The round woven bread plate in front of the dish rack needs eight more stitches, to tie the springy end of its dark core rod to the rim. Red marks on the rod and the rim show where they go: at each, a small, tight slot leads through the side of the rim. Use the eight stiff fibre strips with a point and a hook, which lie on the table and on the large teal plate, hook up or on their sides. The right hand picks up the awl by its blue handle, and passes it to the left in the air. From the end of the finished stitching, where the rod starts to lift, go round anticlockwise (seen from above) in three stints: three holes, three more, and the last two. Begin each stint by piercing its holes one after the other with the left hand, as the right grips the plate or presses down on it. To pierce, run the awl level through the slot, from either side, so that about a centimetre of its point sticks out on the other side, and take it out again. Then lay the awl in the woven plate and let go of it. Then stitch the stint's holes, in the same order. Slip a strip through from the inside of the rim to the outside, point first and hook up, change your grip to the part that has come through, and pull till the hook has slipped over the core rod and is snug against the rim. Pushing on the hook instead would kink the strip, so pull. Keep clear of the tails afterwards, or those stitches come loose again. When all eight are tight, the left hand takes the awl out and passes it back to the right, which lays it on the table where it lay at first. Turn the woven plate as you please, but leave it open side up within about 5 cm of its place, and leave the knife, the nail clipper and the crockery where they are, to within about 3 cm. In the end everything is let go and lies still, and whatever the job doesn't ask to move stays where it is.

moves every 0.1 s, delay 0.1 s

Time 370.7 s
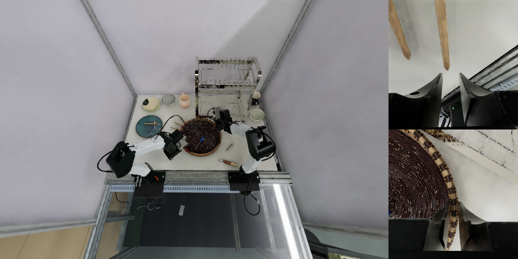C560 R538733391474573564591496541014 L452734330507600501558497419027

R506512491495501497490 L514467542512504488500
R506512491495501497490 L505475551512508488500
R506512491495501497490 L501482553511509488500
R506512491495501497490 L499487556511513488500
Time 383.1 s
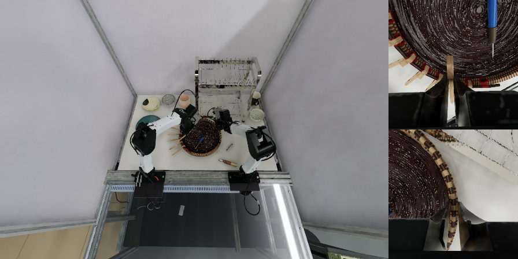C560 R538733391474573564591496541014 L485722368520596517568499427007

R507512491495501497490 L543497497506487495494
R507512491495501497490 L538504498506490495494
R507512491495501497490 L535506500506493494494
R506513491495501497490 L530502502507495494494
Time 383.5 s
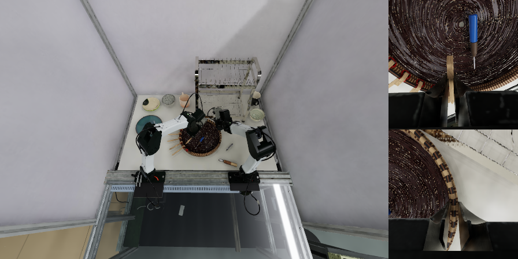C560 R538733391474573564591496541014 L494727364518596519574500433007

R506512491495501497490 L522502501506496494494
R506512491495501497490 L515503500505497495494
R507512491495501497490 L511504499505498496494
R507512491495501497490 L511502499504498496494
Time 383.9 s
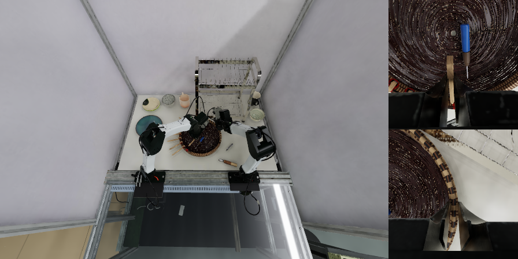C560 R538733391474573564591496541014 L497730363519596521575500434007

R506512491495501497490 L511499499505499496494
R506512491495501497490 L510497499504499496494
R507512491495501497490 L507497498504499496494
R507512491495501497490 L506496498504499496494
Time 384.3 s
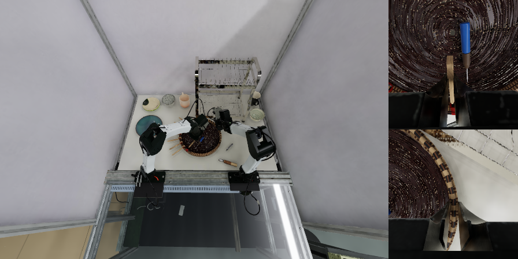C560 R538733391474573564591496541014 L497734362518596521576500435007

R507512491495501497490 L506494498504500496494
R507513491495501497490 L509490500504500496494
R507513491495501497490 L511485502505500495494
R506512491495501497490 L512484503505500495494
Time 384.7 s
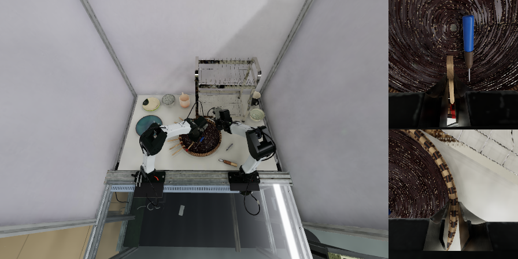C560 R538733391474573564591496541014 L495737360517597520576500435007

R506512491495501497490 L512484502505500495494
R507512491495501497490 L511484502505500495494
R507512491495501497490 L511484502505500495494
R506512491495501497490 L510484502505500495494
R506513491495501497490 L507485503504499496494
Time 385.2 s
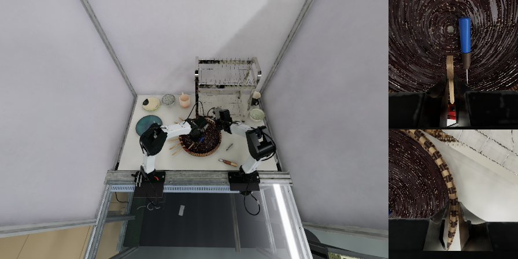C560 R538733391474573564591496541014 L497736360518596521575500434007

R507512491495501497490 L505487504503499497494
R507512491495501497490 L502492503
R507512491495501497490 L502497502
R507512491495501497490 L501499502
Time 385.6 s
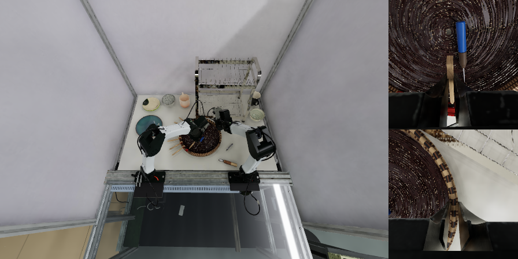C560 R538733391474573564591496541014 L498733360521595524576500435007

R507513491495501497490 L501499502
R507513491495501497490 L501499502
R506512491495501497490 L502499501
R506512491495501497490 L501499501
R507512491495501497490
R507512491495501497490 L499502499
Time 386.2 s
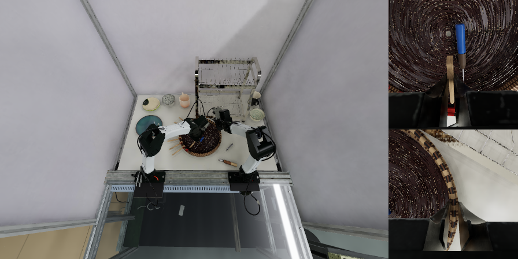C560 R538733391474573564591496541014 L499732361522595525576500435007

R506512491495501497490 L499502499
R507512491495501497490 L499502498
R507512491495501497490 L498502499
R507513491495501497490 L498503499
R507513491495501497490 L499503499
R506513491495501497490 L499503499
R507512491495501497490 L500502499
R507512491495501497490 L497504498
R506512491495501497490 L495506497498500501494
R506513491495501497490 L494507497
R507512491495501497490 L494508494497500502494
R507512491495501497490 L493509492496501503494
R507512491495501497490 L493510491496501503494
R507513491495501497490 L492510490496501503494
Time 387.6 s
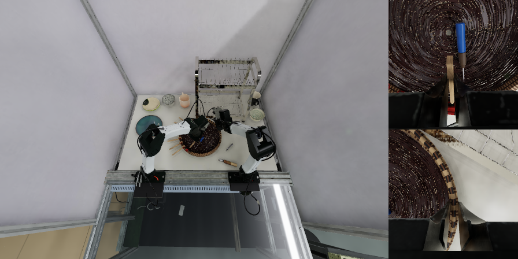C560 R538733391474573564591496541014 L498732361520595524576500435007

R506512491495501497490 L494510491496501503494
R507512491495501497490 L494510492496501502494
R507512491495501497490 L494510492496501502494
R507512491495501497490 L495510493497500502494
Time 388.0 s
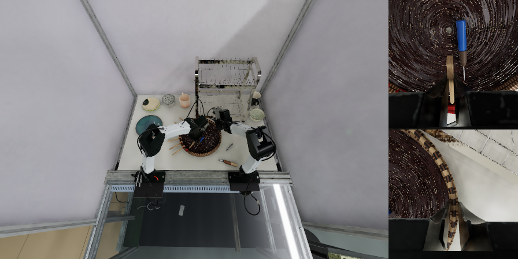C560 R538733391474573564591496541014 L497732360520595523576500435007

R506512491495501497490 L495510492497501502494
R507512491495501497490 L495510493497501502494
R507512491495501497490 L495509494497501502494
R507512491495501497490 L496508495497500501494
R507512491495501497490 L498505496
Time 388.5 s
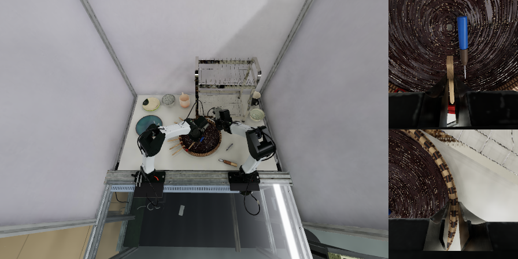C560 R538733391474573564591496541014 L496734359518596522576500435007

R507512491495501497490 L499503498
R506512491495501497490
R506512491495501497490
R507512491495501497490
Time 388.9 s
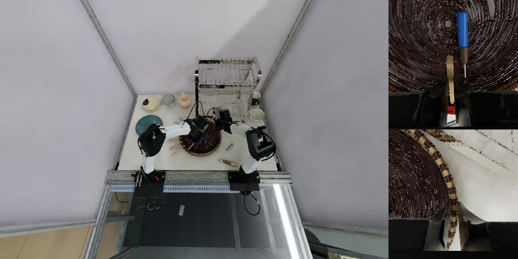C560 R538733391474573564591496541014 L496735358518596520576500435007

R507513491495501497490
R507513491495501497490
R507512491495501497490
R507512491495501497490
R507512491495501497490 L501499501
R507512491495501497490
R506512491495501497490
R507512491495501497490
R507512491495501497490
R507512491495501497490
R507512491495501497490
R507512491495501497490
R507513491495501497490 L499499500499500501494
R507512491495501497490 L497500498498500502494
R507513491495501497490 L495500495497500503494
R507512491495501497490 L493499493496500503494
R507512491495501497490 L491496490497500502494
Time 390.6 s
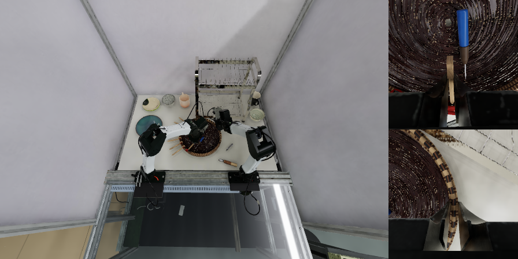C560 R538733391474573564591496541014 L495736358517597519576500435007

R507512491495501497490 L490495488
R506512491495501497490 L487494484
R506512491495501497490 L484493481
R507513491495501497490 L487491484
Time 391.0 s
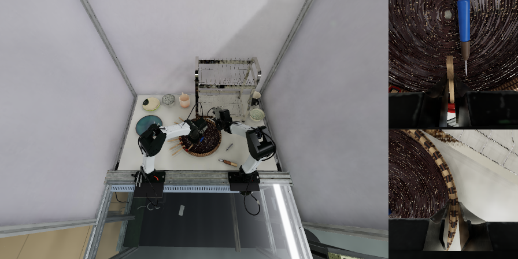C560 R538733391474573564591496541014 L494736356517597518576499435007

R507513491494501497490 L485492483
R507513491494501497490 L484494482
R507513491495501497490 L483494481
R506513491495501497490 L485494483
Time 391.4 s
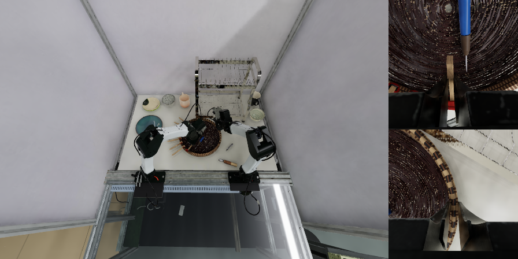C560 R538733391474573564591496541014 L491736353517597518576499435007

R506513491495501497490 L488493486
R507513491495501497490 L489493487
R507513491494501497490 L488493486
R507513491495501497490 L489493487501500500494
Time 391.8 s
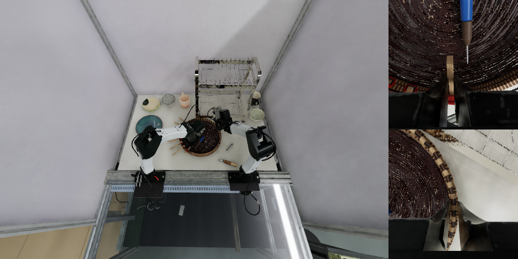C560 R538733391474573564591496541014 L489736351516597517576499435007

R507513491494501497490 L491493490
R507513491495501497490 L494493493
R507513491495501497490 L496493496
R506513491495501497490 L497493497
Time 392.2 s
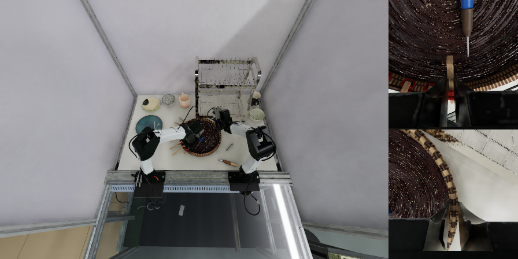C560 R538733391474573564591496541014 L487736349516597516576499435007

R507513491495501497490 L497493497
R507513491494501497490 L497493497
R507513491495501497490 L497493498
R507513491494501497490 L498495499
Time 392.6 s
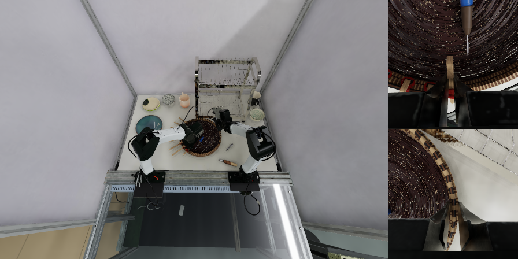C560 R538733391474573564591496541014 L487736349516597517576499434007

R506513491495501497490 L498496499
R507513491495501496490 L499497499
R506513491495501496490 L499498499
R507513491495501496490
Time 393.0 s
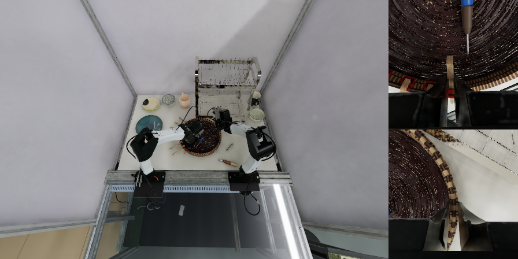C560 R538733391474573564591497541014 L487735349516597518576499435007

R507512491495501496490
R507512491495501496490
R507513491494501496490
R507513491494501496490 L499499499499500501523
R507512491495501496490 L499499499500500501523
R507512491495501496490 L500500500500500500521
R507512491495501496490 L503500503
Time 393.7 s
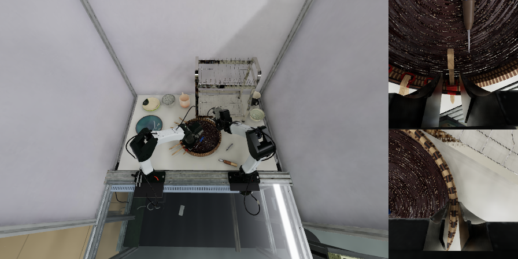C560 R538733391474573564591497541014 L485734347515597517576500435029

R507512491495501496490 L503502503
R507512491495501496490 L503502503
R507512491495501496490 L503502503
R507512491495501496490 L503491503
R507512491495501496490 L503480503
R507512491495501496490 L502472501500500500500
R507512491495501496490 L500466499
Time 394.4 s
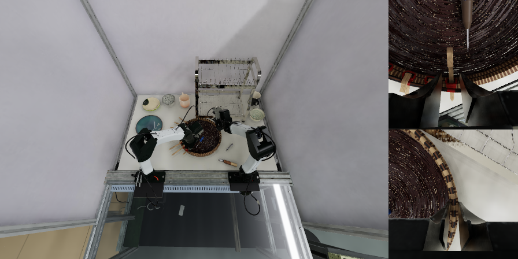C560 R538733391474573564591497541014 L486733348515597517576500435029

R507512491495501496490 L491472489496499503500
R507512491495501496490 L482481478492499506500
R507512491495501496490 L476491470489499509507
R507512491495501496490 L474496466487499510507
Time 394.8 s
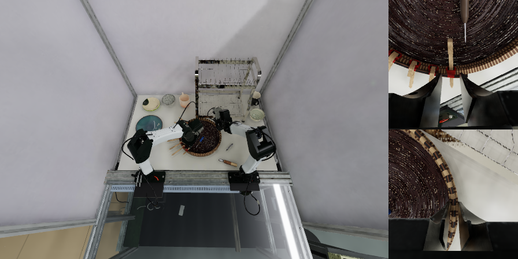C560 R538733391474573564591497541014 L485725346514598516576500436030

R507512491495501496490 L481497473490500507505
R507512491495501496490 L485503478491500506500
R507512491495501496490 L487510481493500504500
R507512491495501496490 L489517484493500504500
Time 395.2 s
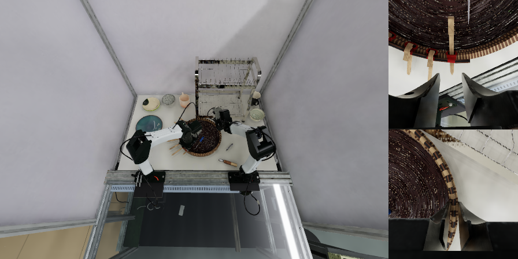C560 R538733391474573564591497541014 L480725341507599510577501436036

R507512491495501496490 L491520486494500503500
R507512491495501496490 L497517491496500501500
R507512491495501496490 L500516494
R507512491495501496490 L500516495
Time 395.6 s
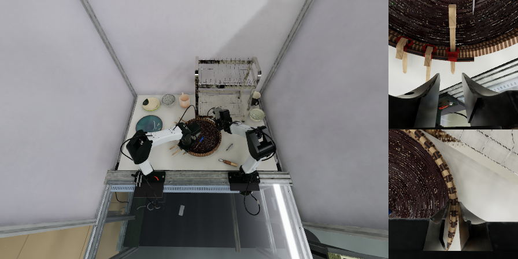C560 R538733391474573564591497541014 L478728339505600508577501436036

R507512491495501496490 L500517494497500500500
R507512491495501496490 L500517494497500501500
R507512491495501496490 L499518494496500501500
R507512491495501496490 L499516494496501501500
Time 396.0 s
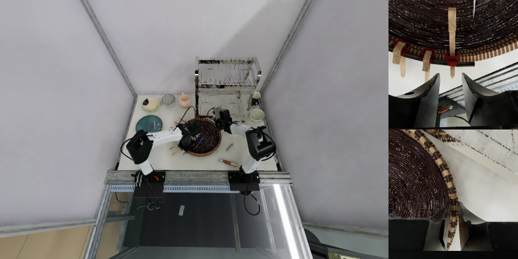C560 R538733391474573564591497541014 L478731339506599509577501436036

R507512491495501496490 L498515494496501502500
R507512491495501496490 L497514493496501502500
R507512491495501496490 L497512493496501502500
R507512491495501496490 L497512493496501503500
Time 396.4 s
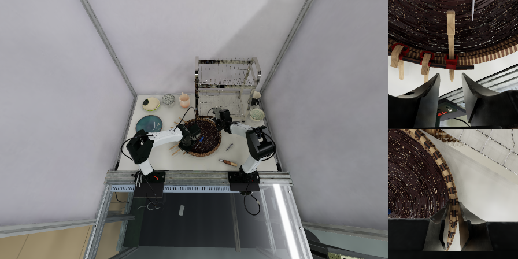C560 R538733391474573564591497541014 L478731339507599509577500436036

R507512491495501496490 L497511493496501503500
R507512491495501496490 L497511493496501503500
R507512491495501496490 L497509494496500502500
R507512491495501496490 L497506495497500501500
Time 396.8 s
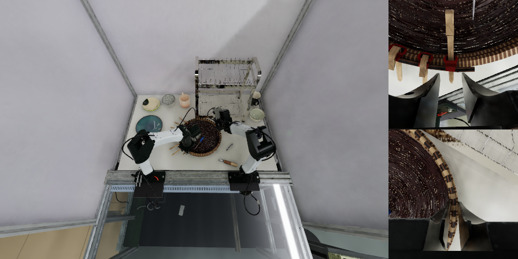C560 R538733391474573564591497541014 L478734338505600507577501436036

R507512491495501496490 L499502498
R507512491495501496490
R507512491495501496490
R507512491495501496490
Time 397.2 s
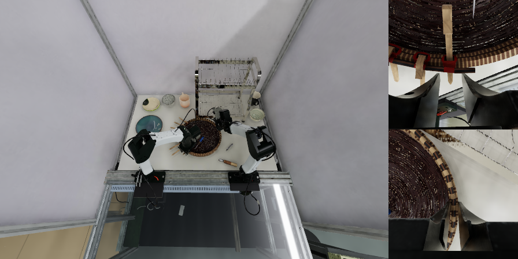C560 R538733391474573564591497541014 L478734338505600505577500436036

R507512491495501496490
R507512491495501496490 L500500500500500500465
R507512491495501496490 L500500500500500500465
R507512491495501496490 L500500500500500500477
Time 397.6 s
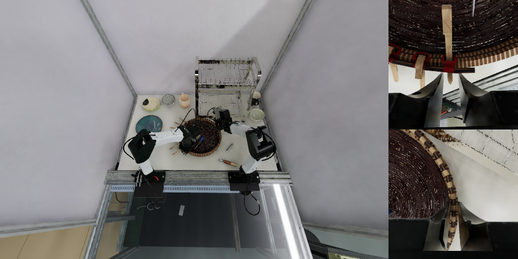C560 R538733391474573564591497541014 L478734338505600505577500436015

R507512491495501496490 L500500500500500500494
R507512491495501496490 L500500500500500500494
R507512491495501496490 L500500500500500500494
R507512491495501496490 L498499498501500499494
R507512491495501496490 L497498496503500498494
R507512491495501496490 L494498493505500497494
R507513491494501497490 L492497491506500496494
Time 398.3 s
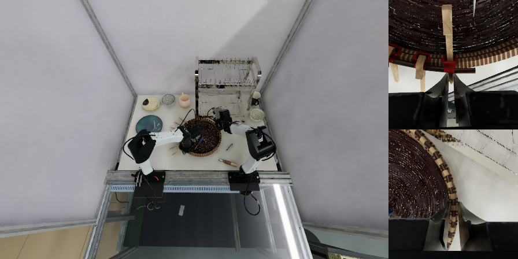C560 R538733391474573564591496541014 L477735338506600506577499436007

R507513491494501497490 L490497487506500496494
R507513491494501497490 L489497486506499496494
R507512491495501497490 L488497485505499497494
R507513491494501496490 L487498484504499497494
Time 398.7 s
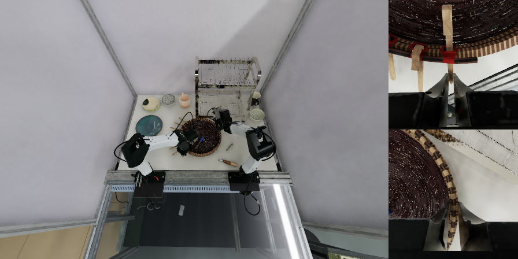C560 R538733391474573564591496541014 L474735333511599512576499435007

R507513491494501496490 L488498484504499498494
R507513491494501497490 L488498485503499498494
R507513491494501497490 L491497489503499499494
R507513491494501497490 L492497491
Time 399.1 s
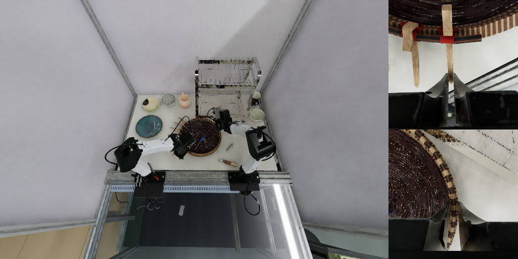C560 R538733391474573564591496541014 L470735329513598514576500435007

R507512491494501497490 L493497492
R507512491494501497490 L493497491
R507512491494501497490 L494496492
R506512491494501497490 L493497492
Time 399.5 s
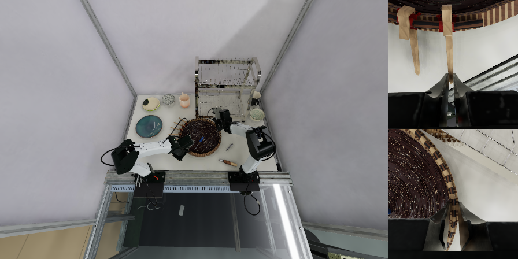C560 R538733391474573564591496541014 L469735327514598516576500435007

R506513490494501496490 L492498491
R506513491494501497490 L490499489
R507513491494501497490 L490498489
R507512491494501497490 L491498491
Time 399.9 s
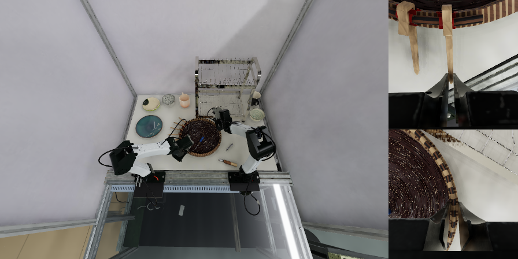C560 R537733391474573564591497541014 L468736326515597518577500436007

R507513491494501496490 L493498493
R507513491495501496490 L493497493
R507513491494501496490 L493497493
R508512491494501496490 L493497494
R508513491494502496490 L493498494
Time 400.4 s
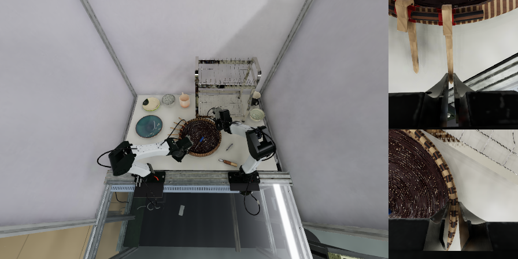C560 R537733391474573563591497541014 L468735326515597518577500436007

R508512491495502496490 L493498494
R508512491495502496490 L493500495498500502494
R508512492495502496490 L493501495498500502494
R509512492495502496490 L494502496498500503494
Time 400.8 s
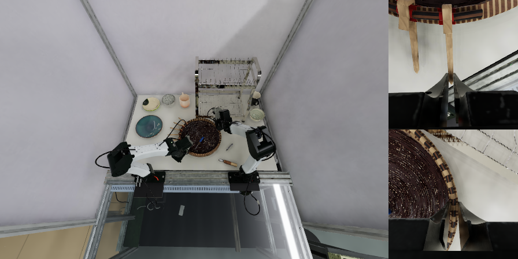C560 R537733391473573563591497542014 L468735326516597519577499436007

R509512492495502496490 L494502496498500503494
R509512492495502496490 L495502496498500503494
R509512492495502496490 L495502496498500503494
R509512492495502496490 L496502497498500503514
R509512492495502496490 L497502498498500503508
R505506496495502496490 L497502499498500503520
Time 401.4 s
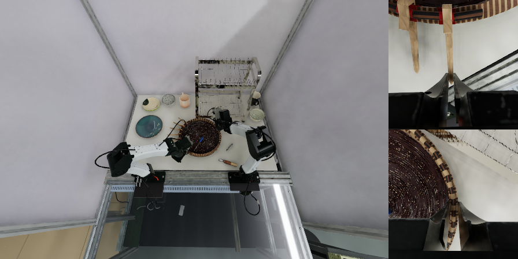C560 R537733391473573563591497542014 L465735323512598515576501436017

R501500500495502496490 L509501508501499498510
R501500500495502496538 L517490514504499494509
R502500500496502496538 L520480516505499493500
R502488499498502497533 L523469518506499492500
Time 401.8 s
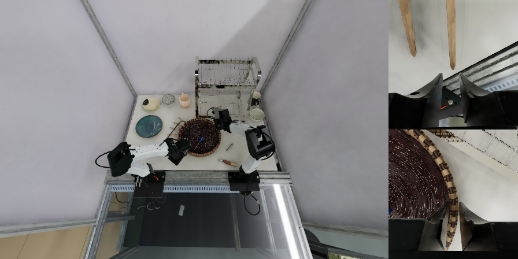C560 R538737389476579557591498541048 L461735320505599510576503435027

R498462508504501499500 L527461521508499490500
R496444514508499501500 L531455524508499489500
R495431518512497502500 L531452525508499490500
R505432513517492501500 L534459529508499490500
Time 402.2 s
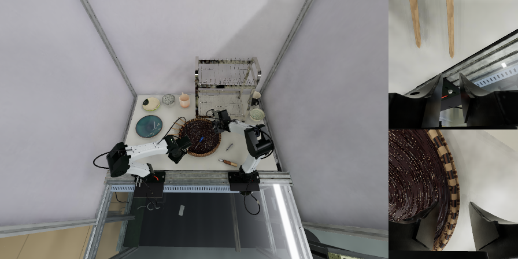C560 R539735386479583552592498540050 L463724321506599510576502435027

R515439506520486498500 L536468533508498491500
R525450498522481495500 L537483537508497492500
R531459493522477493500 L540492541508496492500
R531463492523475493495 L545497545509496491500
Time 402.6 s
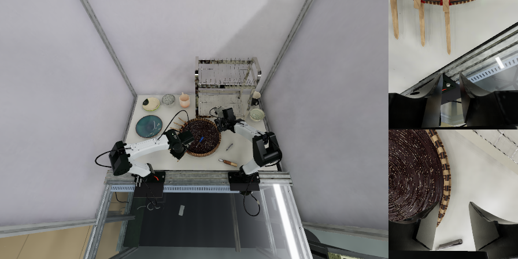C560 R545726383477579557588492547050 L468718325506599510577502436027

R528460495525472493495 L549498548511496490500
R523458496527471493494 L553499551512496488500
R517457497528470492500 L554500554513496487500
R508459496527469491500 L554499556514495486505
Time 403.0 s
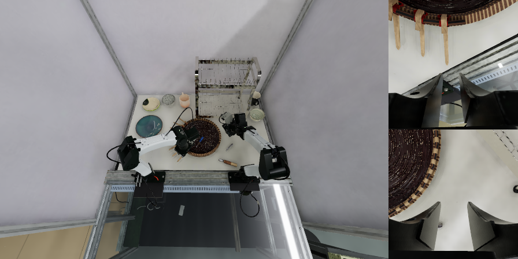C560 R557722374470573562575478562044 L475720330504599509579503438027

R502461495526469490500 L555499558515495486505
R496464492525469490500 L556499558515495487505
R492466490525470490500 L555499559515494487500
R487466489524471489500 L554499560515494487500
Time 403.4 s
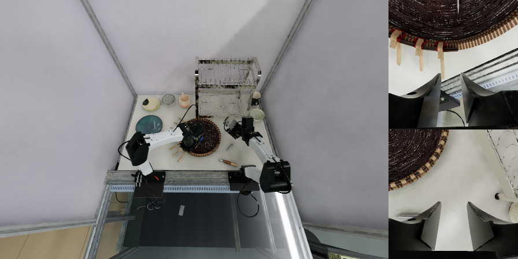C560 R559717370460566564556462574044 L484722337506599511580502440032

R483466489524471489500 L552500560516493487500
R479467488524472489500 L552499560516493488500
R477469487523472489500 L553499560516493488500
R473470485523472489500 L553499560516493488500
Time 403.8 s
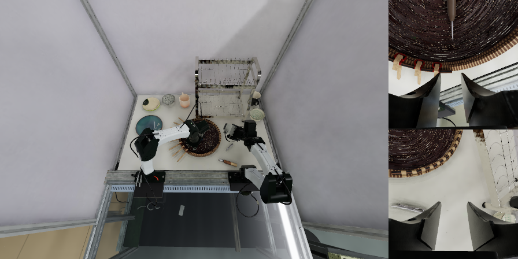C560 R556713364453561564534446577044 L493725345507599514582502443032

R472469485523472489500 L551499561516493488500
R473470485523473489500 L541497553515494489500
R474471484522474489500 L533495545514495489500
R474471484522474489500 L525493538513496490500
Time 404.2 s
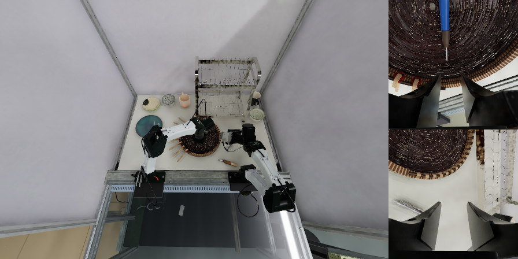C560 R549709359445558560510433573044 L500727351508598516584502445032

R474471483522474489500 L524492536513496490500
R476473484521476490500 L524492536513497490500
R480474486520478491500 L524492536513497490500
R483475489519482493500 L523493534512497490500
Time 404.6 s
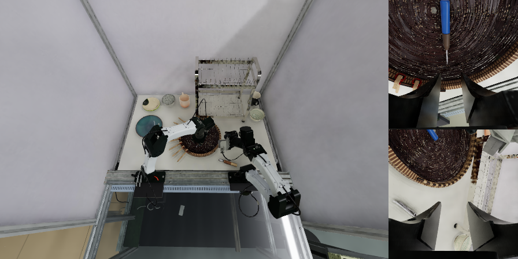C560 R542706354438557554489425566044 L501726352509598518584502446032

R489477495516487495500 L520495526510498491500
R490477496515489497500 L517498517507499493500
R491478498514491497500 L514498510505500494500
R490477497514490498500 L511499506503501496500
